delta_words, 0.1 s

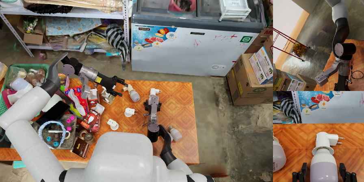R 100 1212 505, 6 48 87, 100 1 -7, 65. L -65 925 452, 87 41 -26, -49 75 -46, 54. Camera 1240, 0 90 43, 100 0 0

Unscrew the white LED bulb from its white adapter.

R right 0 close 40 L right 0 tipaway 0
